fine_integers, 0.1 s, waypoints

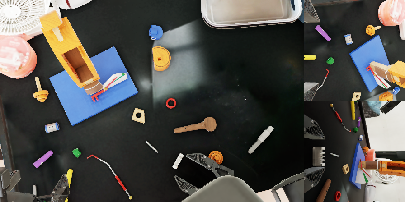R 147 -71 26, 81 53 -24, 54 -84 0, 57. L 286 230 117, 42 -39 -82, -53 -84 13, 108. Camera 190 1 928, 16 -8 -98, -46 -89 0
14651,-7147,2618,-21438,-6314,-16688,5689,28601,23033,11690,26583,-7106,7618,10800

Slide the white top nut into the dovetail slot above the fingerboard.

15551,-6711,2418,-21422,-6309,-16729,5768,28570,22980,11748,26602,-6997,7735,10800
